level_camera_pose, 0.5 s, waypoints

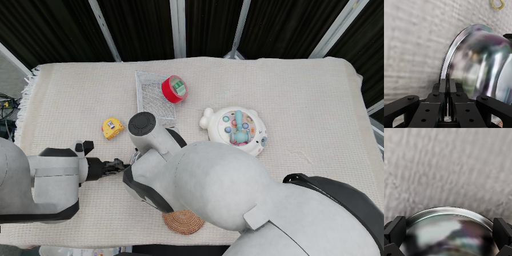R -121 837 217, 0 100 -1, 28 -1 -96, 85. L -243 826 183, 65 73 19, 70 -68 22, 1. Camera 850, -1 93 38, 100 1 0
R470709304500600499528499404085 L439706296565573519570432522001

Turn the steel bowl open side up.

R468709304500600499528499404085 L440706296566572519569431521000
